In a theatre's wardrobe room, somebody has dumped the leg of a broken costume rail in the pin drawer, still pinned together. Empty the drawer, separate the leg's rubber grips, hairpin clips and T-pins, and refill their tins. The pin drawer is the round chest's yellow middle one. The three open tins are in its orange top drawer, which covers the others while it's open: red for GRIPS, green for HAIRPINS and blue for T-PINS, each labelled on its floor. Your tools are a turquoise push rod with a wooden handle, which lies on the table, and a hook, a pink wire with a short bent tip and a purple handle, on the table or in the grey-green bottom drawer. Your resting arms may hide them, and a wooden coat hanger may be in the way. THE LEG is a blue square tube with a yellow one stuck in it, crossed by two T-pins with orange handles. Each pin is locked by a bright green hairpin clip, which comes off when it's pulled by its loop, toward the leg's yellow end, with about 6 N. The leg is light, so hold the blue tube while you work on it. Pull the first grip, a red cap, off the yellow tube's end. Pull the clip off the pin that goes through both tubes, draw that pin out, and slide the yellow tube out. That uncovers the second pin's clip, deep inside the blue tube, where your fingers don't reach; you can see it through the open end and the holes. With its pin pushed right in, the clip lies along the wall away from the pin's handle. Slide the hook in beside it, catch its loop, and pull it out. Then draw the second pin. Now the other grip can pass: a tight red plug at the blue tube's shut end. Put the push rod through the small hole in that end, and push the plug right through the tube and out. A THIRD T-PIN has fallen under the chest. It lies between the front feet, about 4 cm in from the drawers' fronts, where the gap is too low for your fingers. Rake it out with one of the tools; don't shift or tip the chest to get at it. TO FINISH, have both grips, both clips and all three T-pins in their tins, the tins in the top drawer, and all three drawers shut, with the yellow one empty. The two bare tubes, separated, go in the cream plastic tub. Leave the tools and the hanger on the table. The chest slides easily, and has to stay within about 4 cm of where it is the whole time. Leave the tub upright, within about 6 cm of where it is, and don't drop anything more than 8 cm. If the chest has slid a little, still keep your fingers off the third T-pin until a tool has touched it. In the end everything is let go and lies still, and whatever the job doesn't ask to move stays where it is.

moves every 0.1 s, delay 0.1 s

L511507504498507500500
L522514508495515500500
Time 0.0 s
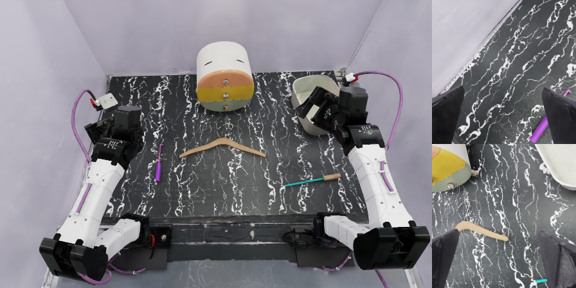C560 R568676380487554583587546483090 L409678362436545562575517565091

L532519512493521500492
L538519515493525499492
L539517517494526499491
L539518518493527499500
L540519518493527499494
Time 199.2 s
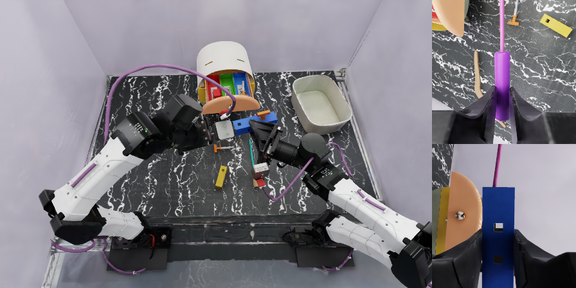C560 R516664358410502544498400501032 L479662348541576550523545414016

R494496493501495501490 L507507500
R494496494501495501490 L506507500
R495496495501496501490 L506507500
R496496496501497501490 L506507501
R497496497 L505506501
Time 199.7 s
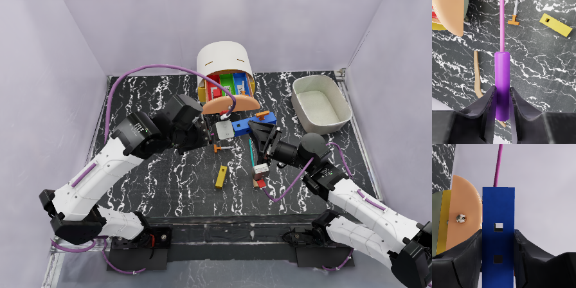C560 R516664358409503542498400501032 L479662348541577550522545413016

R498494498 L504505501
R499494499 L502502500
R499494499
R500494499
R500494500
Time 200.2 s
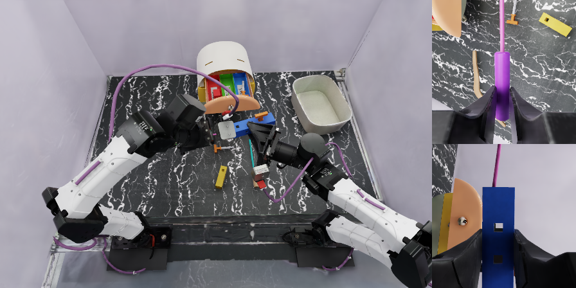C560 R515664357409503540498400502032 L479664349539578549522544413016

R500495500
R501495500
R501495500
R501495500
R501495500
R500495500
R500495500
R500496500
R500496500
R500496500
R500497500
R500497500
R500497500 L502496497501499498490
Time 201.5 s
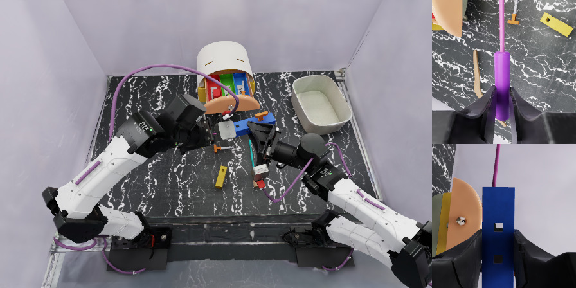C560 R515664357409502541498400501032 L479664349539577550522545413016

R500498500 L503493495503497496490
L503493495503497496490
L502494496502498496490
L502494498501499496490
L503495499500500497490
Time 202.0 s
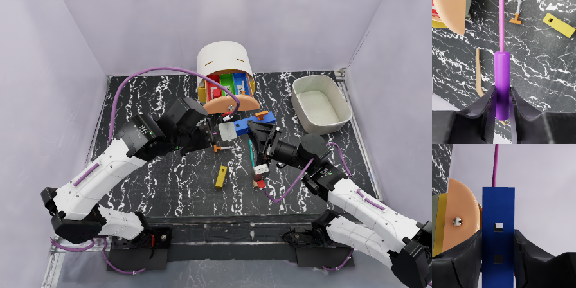C560 R515663357409500541499400500032 L479663348538576553524547415016

R500502500 L503496498500500497490
R500502500 L503496499500500497490
R500502500 L502496499
R500502500 L502496499
R500503500 L502496499
R500504500 L503497499
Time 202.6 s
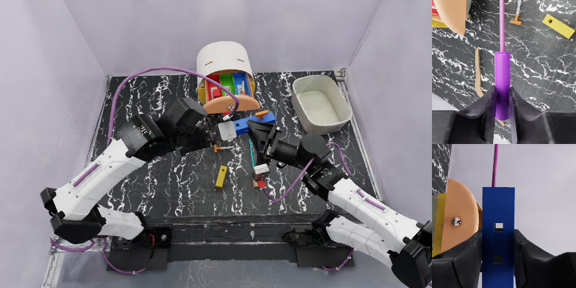C560 R515662357409500541500400499032 L479663348538576553525547415016

R500504500 L502497499
R500505500 L502497499
R500504500 L502497499
R500504500 L502497500
R500504500 L502497500
R500504500 L502497500
R500505500 L502498500
R500506501 L502498500
R500506501
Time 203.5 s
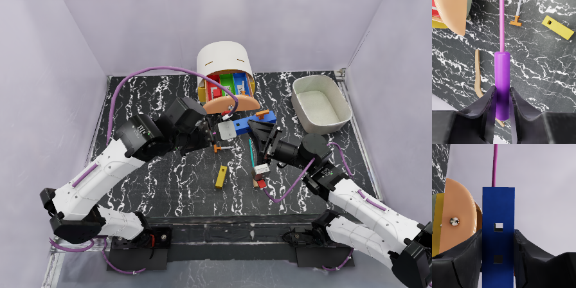C560 R515661357409499541500400499032 L480662348539575553526546415016

R500506501
R500506501
R500506501 L499500502
R500506502 L498499503
R500506502 L498499503
R500506502 L498499503
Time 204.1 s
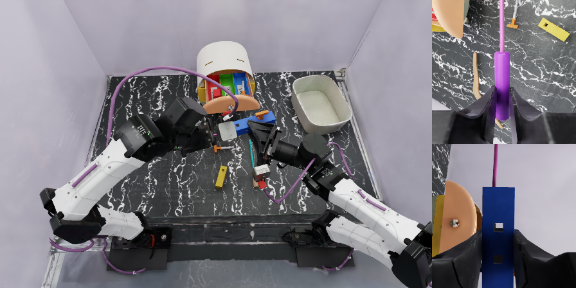C560 R515661356408499539500400499032 L481662347541575551525545414016

R500506502 L498495502503498501490
R500506502 L498490500505498501490
R500506502 L497491500505498501490
R500505502 L496493500504498500490
R501504501 L494497501502497501490
R501504501 L494498501
R501504501 L495498500
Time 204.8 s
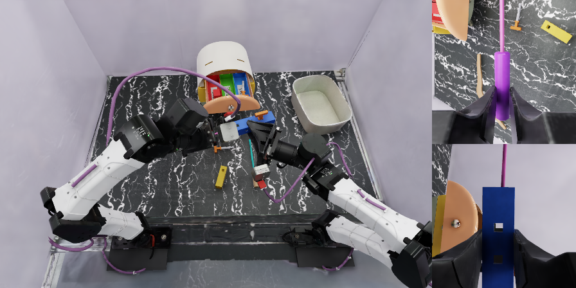C560 R514662356408500539500400499032 L482660347541574553524548415016

R501503501 L495498500
R501503501 L495498500
R501503501 L495498501
R500502500 L496498501
L496498501
L497498501
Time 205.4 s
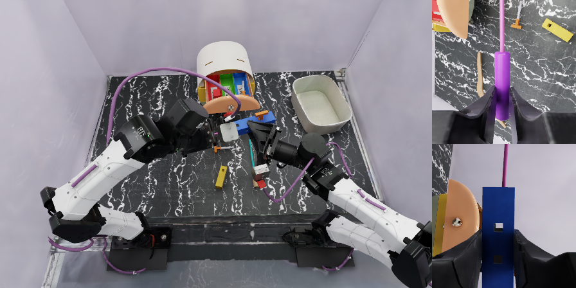C560 R515662357408501540499400500032 L481660347540574554524548416016

L498498500
L498498500
hold
hold
hold
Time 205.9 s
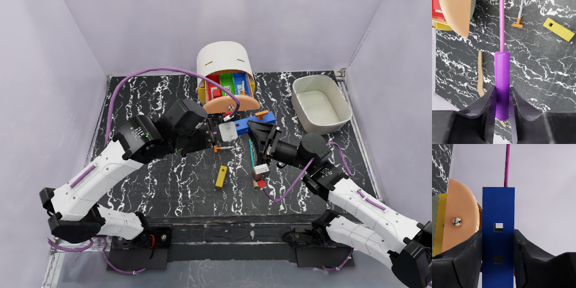C560 R515662357409501540499400500032 L480660347540574555525549416016

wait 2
L490499496
L478497492499500501490
L467499489497500502490
L461503488496500503490
L465518496495498500490
L472534501493498499490
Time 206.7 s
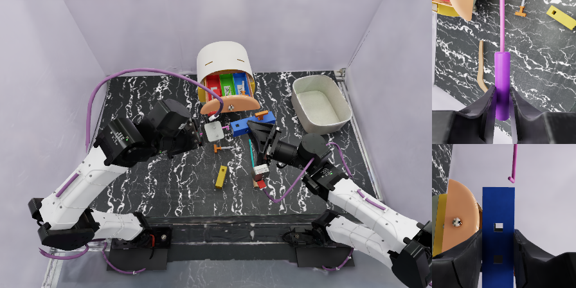C560 R515663357408501540499400500032 L471657344538573557530549418016

L479549505491498498490
L492539508493500496490
L497535511494501493490
L497534512496501491490
L493540513495499491490
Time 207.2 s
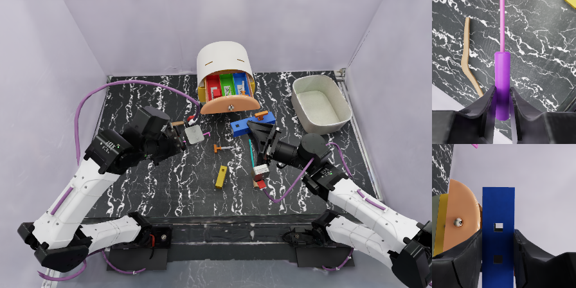C560 R515663357408501540499400500032 L458670345534577554539540417016

L496533510496501492490
L498531511496502492490
L497533513497502491490
L491541513495500491490
L494534511496501492490
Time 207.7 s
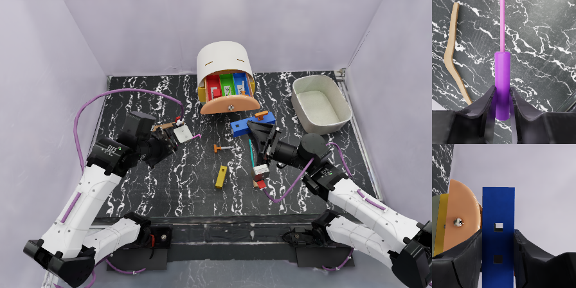C560 R515663357408501540499400500032 L451684348534578552550532419016

L496532511497502491490
L496533512497502490490
L491540513496501490490
L494533510497502491490
L495533511497503491490
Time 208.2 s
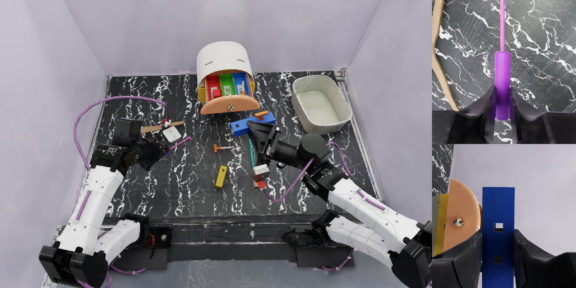C560 R515663357408501540499400500032 L443697351535579550560523423016

L495536512497502490490
L490543513495500489490
L493538510496501491490
L494535510497502490490
L493535511498502490490
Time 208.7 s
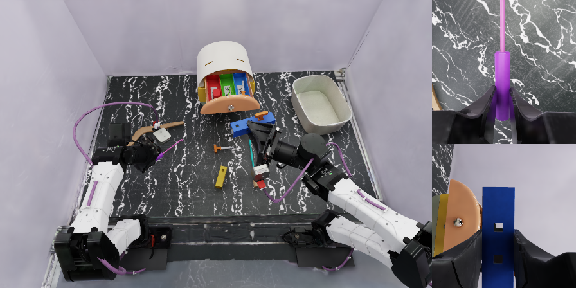C560 R515663357408501540499400500032 L436709354536580548567514427016

L489542511497500489490
L492537508497501490490
L496535507498502490490
L499530507500503491490
L500531506500502491490
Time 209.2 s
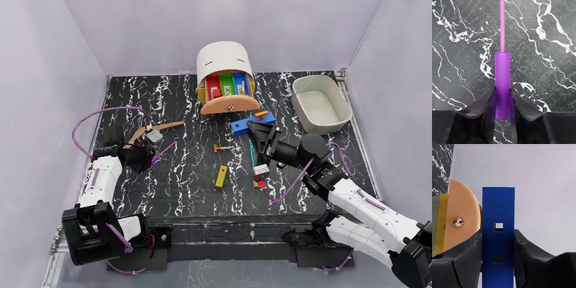C560 R515663357408501540499400500032 L430721357538580547573505432016

L501530503499502492490
L503522502500503493490
L506518500501504493490
L508517498502505494490
L509519496501505494490
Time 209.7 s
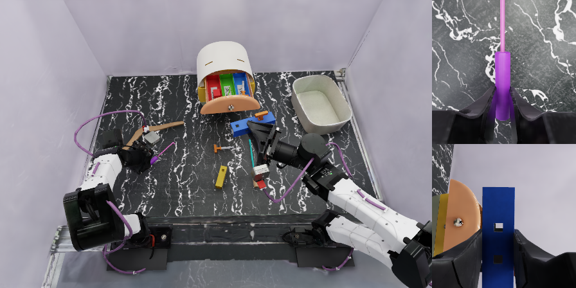C560 R515663357408501540499400500032 L427728359539579547575503434016

L510519495500505494490
L509518495500505494490
L509517495500504494490
L509517494500504494490
L509515494499504494490
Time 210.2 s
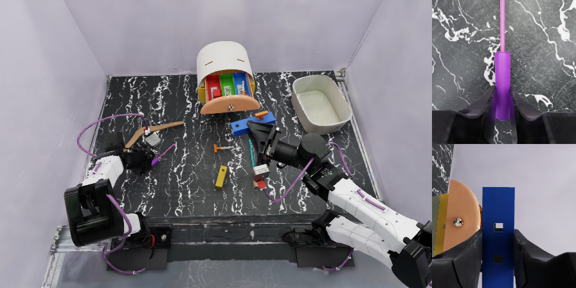C560 R515663357408501540499400500032 L427732360539579548574503433016

L509512494499504494490
L509509494499504494490
L510508493499504494490
L510508492499504494490
L510508492499504494490
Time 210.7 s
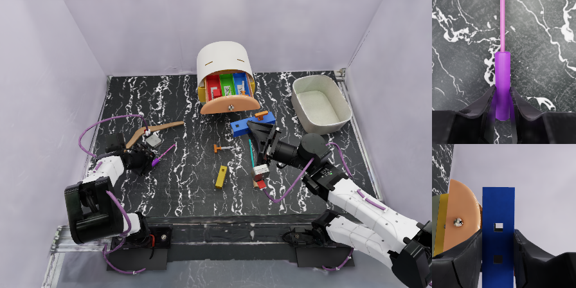C560 R515663357408501540499400500032 L427734360540578548574503433016

L509508493499504494490
L507505495499503496490
L504501499500502497490
L502499500
hold
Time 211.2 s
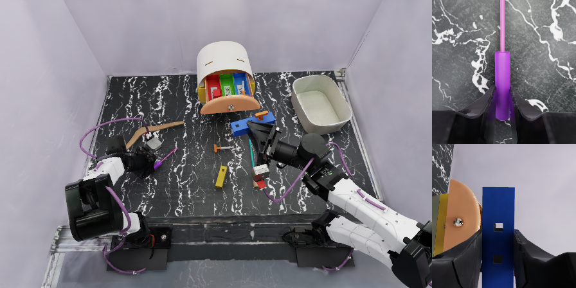C560 R515663357408501540499400500032 L429736358545577546572499431016

hold
hold
hold
R500502498500494501490 L499500500500500501516
R499504495501488501490 L499500500500500501516
R499504496501489501490 L500485500500500501515
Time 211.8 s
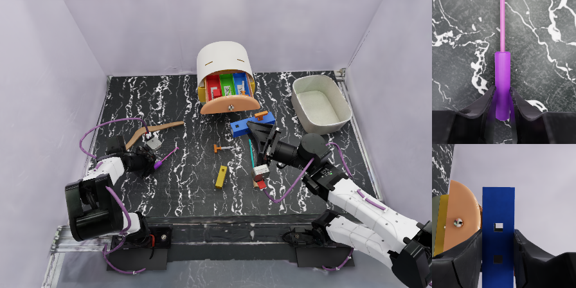C560 R514663356407501538499400500032 L429736358546576546572499430023

R500505497500493501490 L500470500
R499504496500495500490 L501466500
R500503497 L510459503496500497500
R501503500 L522463500490501493500
R501503501 L528468497485501490500
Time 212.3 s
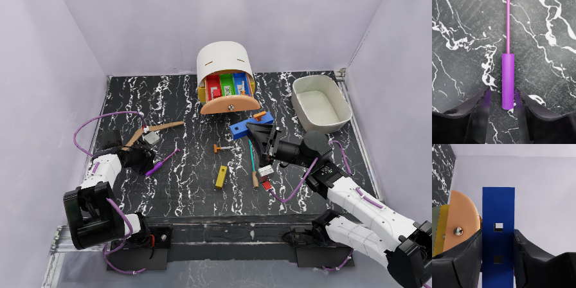C560 R514663355405500530499400499032 L429726360546575547572500430030

R501503501 L536470495482501487500
R502504502 L539473492479500486500
R502503502 L537475491479500487500
R501502502 L538472492479499486500
L538470492479499485500
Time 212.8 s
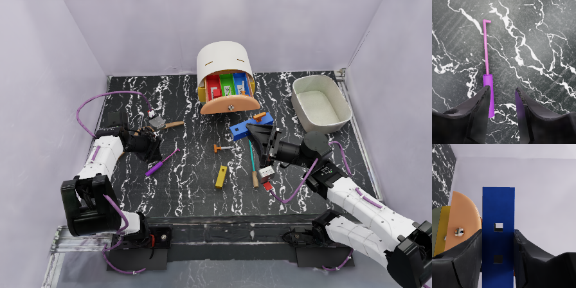C560 R514664355405500530500400499032 L440715363556575534568481429030

L536471492480499486500
L538469493480500486495
L540468492479500486495
L537469493480500487500
L539468492479500486500
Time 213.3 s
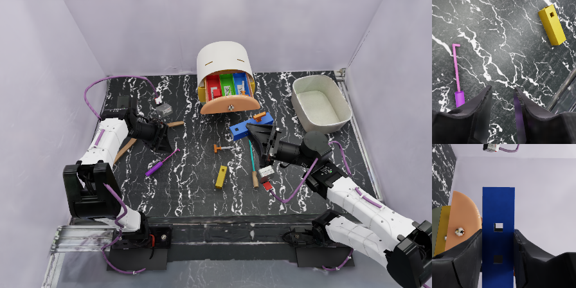C560 R514664355405500530499400499032 L452705365568571520563459433026

L539466492478500486500
L537468492479500487500
L538466492479501486500
L539465491478501486500
L536466492480501487500
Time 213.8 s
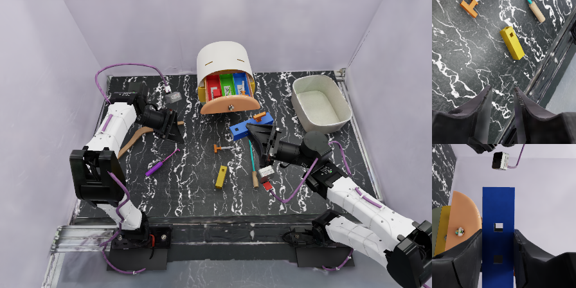C560 R514664355405500530499400499032 L464695367578563507554439442026

L538465493479501486500
L539463492478501486500
L536465493479501487500
L537463493479502487495
L538462493478502486495
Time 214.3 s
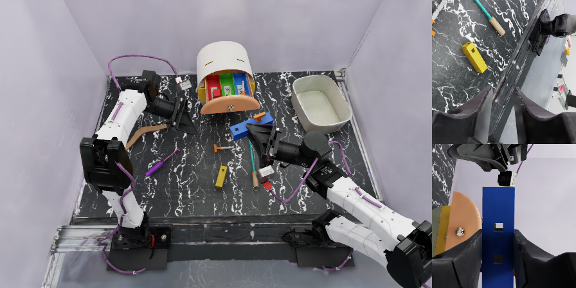C560 R514664355405500530500400499032 L477685369586550495543423453026

L535463494479502487500
L537462493478502487500
L537461494478502486500
L535462495480502487500
L536461496480502486500
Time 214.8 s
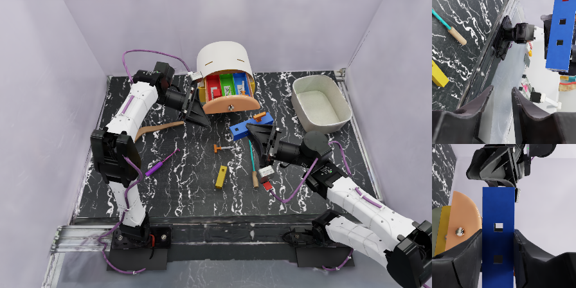C560 R514664355405500530500400499032 L489674369592535485529410469022

L538459499480502486500
L535461501482502487500
L536461501482503486500
L534463501483503487500
L532462499485503487500
